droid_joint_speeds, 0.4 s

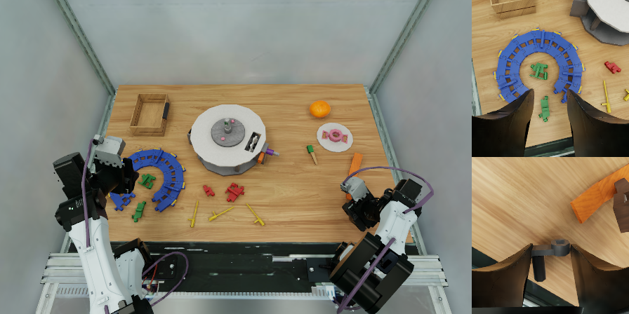R joints -42 60 31 -51 -30 -84, 165 -377 42, 43 26 -86, 68 -72 12, 50. L joints 27 41 50 -48 33 25, 224 328 216, 82 -19 -54, -23 -97 -1, 43. Camera -142 -3 941, 50 2 -86, 2 -100 -2

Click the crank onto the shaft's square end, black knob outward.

[0.07, 0.01, 0.86, -0.83, 0.00, 0.05, 0.60, 0.00, 0.00, 0.00, 0.00, 0.00, 0.00, 0.50]
